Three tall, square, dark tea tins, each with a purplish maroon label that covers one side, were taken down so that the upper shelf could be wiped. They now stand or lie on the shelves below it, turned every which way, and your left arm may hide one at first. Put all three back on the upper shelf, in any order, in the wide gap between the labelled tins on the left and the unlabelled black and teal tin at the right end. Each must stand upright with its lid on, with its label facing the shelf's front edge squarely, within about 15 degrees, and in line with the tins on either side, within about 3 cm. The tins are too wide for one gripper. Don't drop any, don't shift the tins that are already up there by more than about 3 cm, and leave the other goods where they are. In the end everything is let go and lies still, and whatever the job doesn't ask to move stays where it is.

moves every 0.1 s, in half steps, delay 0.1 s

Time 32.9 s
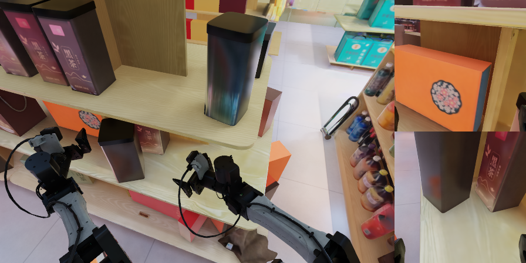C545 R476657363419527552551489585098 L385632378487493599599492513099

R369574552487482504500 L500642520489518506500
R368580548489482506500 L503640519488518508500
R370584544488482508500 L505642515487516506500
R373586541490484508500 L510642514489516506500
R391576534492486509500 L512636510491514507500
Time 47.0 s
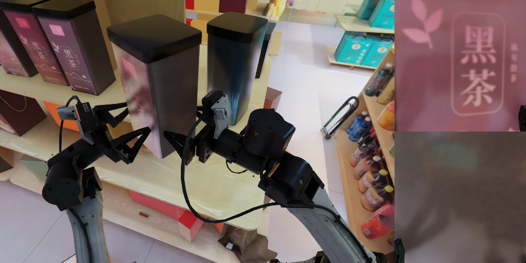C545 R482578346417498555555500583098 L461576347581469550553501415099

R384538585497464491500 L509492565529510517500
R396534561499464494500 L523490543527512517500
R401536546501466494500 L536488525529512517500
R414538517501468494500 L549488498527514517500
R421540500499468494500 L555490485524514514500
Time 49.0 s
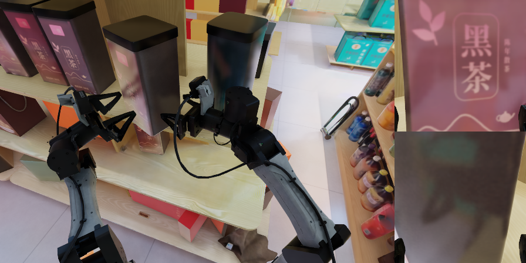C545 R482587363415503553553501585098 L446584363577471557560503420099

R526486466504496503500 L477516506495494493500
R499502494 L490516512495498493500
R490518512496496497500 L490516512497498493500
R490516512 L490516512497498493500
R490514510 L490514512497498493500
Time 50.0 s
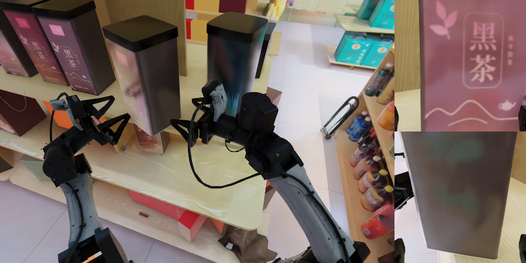C545 R485586359414501551551501586098 L444586363575470559562499422099

hold
hold
hold
hold
R518500481 L504488487509490495500
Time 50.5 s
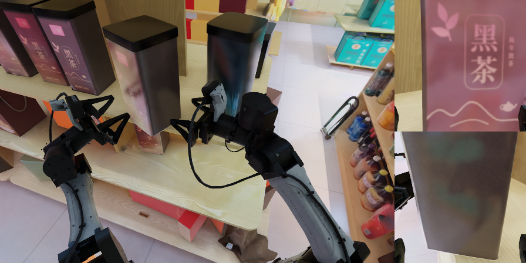C545 R485586359414501551551501586098 L444586363574470560562500422099

R533502461 L509472473518480491500
R573500442502506498500 L528456446525468484500
R608494428504510501500 L544442422530456481500
R635498422506520501500 L549446429527450484500
R643508424506526501500 L536452445526444488500
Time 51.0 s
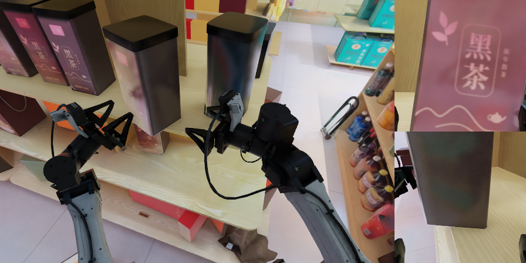C545 R501589351419503558558502581098 L449583356557460572574486434099

R625518435504528501500 L518474481511436494500
R605522445504528501500 L502496511495428495500
R567522463500520500500 L500496514485424505500
R545520475498514500500 L494484509481424515500
R521510483 L486474498480424523500
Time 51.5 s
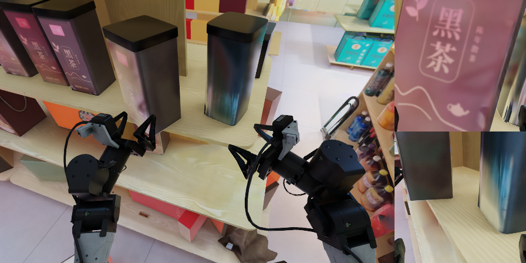C545 R524590339432498573574499568098 L459589355530474592590476464099

R507512495 L480478499475424526500
R498508498 L481492507470426531500
R499504496 L484500511466426535500
R499504496 L494500509472444530500
R499504496 L503494505482460523500
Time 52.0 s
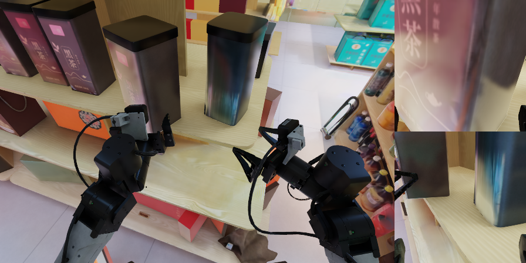C545 R525591339433499574574500567098 L464592356501500600600494499099

R499502496 L498486512494476513500
L491472517504486503500
L488470520507494497500
L493472527507500495500
L499472528507502495500
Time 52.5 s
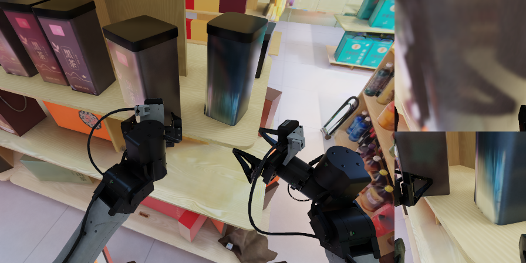C545 R525592339433499574574500567098 L465594361485509599599506514099

L503474529507504495500
L494474546507498495500
L485476562507492495500
L470476578509486495500
L461478586509484495500
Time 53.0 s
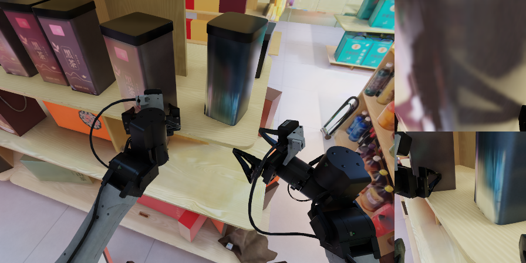C545 R525592339433499574574500567098 L461594373478508597597505522099

L450480587509482497500
L444480586508482499500
L439480581508484499500
L436480578508484499500
L442478565510488500500
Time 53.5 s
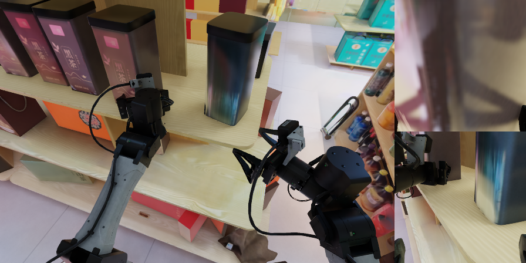C545 R525592339433499574574500567098 L450594389463506593593505536099

L450480556510492500500
L465480539508498499500
L477478526508502499500
L489476516508504499500
L496476510506504499500
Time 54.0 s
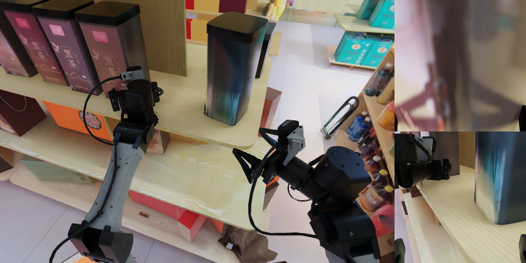C545 R525592339433499574574500567098 L440594398456504590590505543099

L501476508506504499500
L501476506506504499500
L501478504506504499500
L502478502506504499500
L502482500506504499500
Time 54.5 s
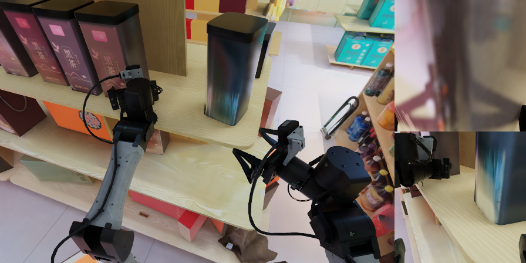C545 R525592339433499574574500567098 L440594399456504590590505544099

L502486500504504499500
L504492501
L504494501
L504502503
L504504503
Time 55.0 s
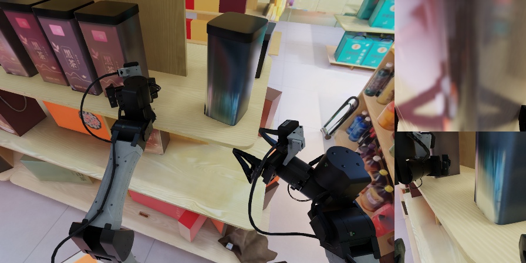C545 R525592339433500574574500567098 L440591399457502590590503543099

L504504503
L502504502
L502504502
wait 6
R515514509503510492500 L509502483
R528530515506520487500 L518504465
R543562522512532476500 L513504449500508498500
R558584530516542468500 L507494436505518495500
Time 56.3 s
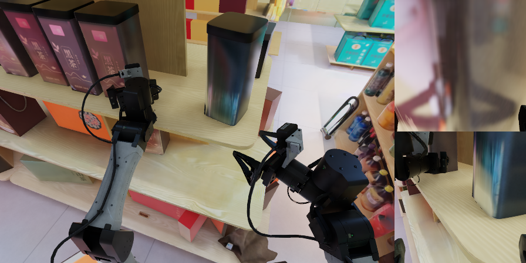C545 R527598340436502577577497564098 L441594398458504591591505541099

R548596529516536464500 L485486402510524492500
R532598526515526462500 L473488375510532490500
R504606523513510462500 L462500368510530490500
R480614519511498461500 L471516375507528493500
R466610520506490465500 L482550395501528496500
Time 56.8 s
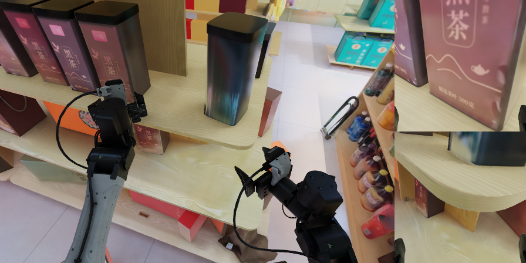C545 R530621344447509584581478554098 L433593375471500596596499529099

R462600522504490468500 L487576412494526499500
R457596535497490473500 L494586440492524501500
R451602548490490476500 L501584460491524503500
R442612575479494480500 L507594493491526505500
R435618592473498483500 L509604516489530504500
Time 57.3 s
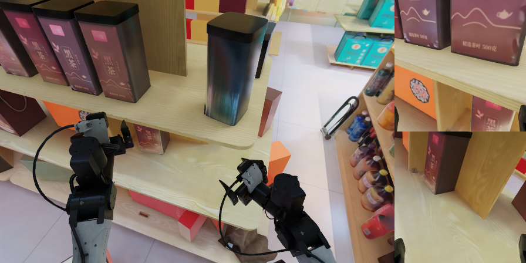C545 R519643352441523577571470564098 L428608362481503598598499519099

R430604610468502488500 L514620547485536505500
R427592617467506490500 L515628568483540505500
R421560628470510497500 L518632584483544503500
R415516637481512503500 L516640594484546501500
R414504645485514505500 L516646594484546499500
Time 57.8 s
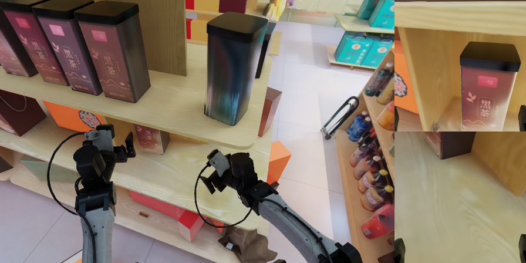C545 R505668373444549567569482570098 L427628376500509600600501500099

R412512645484516507500 L517640588486548500500
R410518645484518507500 L518632580490548498500
R410526643486518508500 L519632578492548499500
R413528639490518508500 L522634573492548497500
R415530635492518509500 L522630569496548497500
